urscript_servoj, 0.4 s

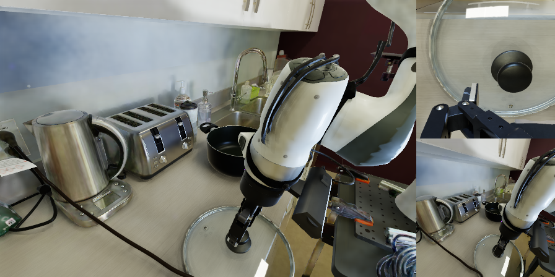R joints 18 17 21 -139 -44 159 79, 382 331 81, 19 -2 -98, 3 100 -1, 88. Camera 293 627 450, 46 -76 -46, -84 -53 3
servoj([0.3058, 0.3041, 0.3698, -2.4328, -0.7679, 2.7828, 1.3869])
rq_move(0)

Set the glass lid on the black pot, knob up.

servoj([0.3425, 0.3528, 0.3248, -2.4105, -0.8408, 2.8074, 1.4513])
